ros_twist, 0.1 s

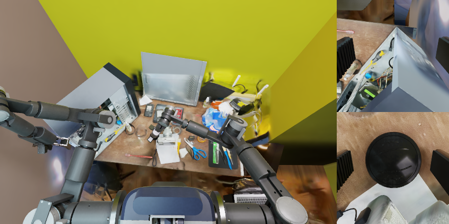R 462 102 28, 16 22 -96, 81 -58 0, 74. L 262 477 406, -1 -2 -100, -2 100 -2, 75. Camera 38 -2 1213, 45 1 -89, 1 -100 0

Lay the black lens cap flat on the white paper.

right_twist: {linear: {x: 0.005, y: 0.000, z: -0.013}, angular: {x: 0.00, y: 0.00, z: 0.00}}
right_gripper: {position: 0.075}
left_twist: {linear: {x: 0.000, y: 0.000, z: 0.000}, angular: {x: 0.00, y: 0.00, z: 0.00}}
left_gripper: {position: 0.075}
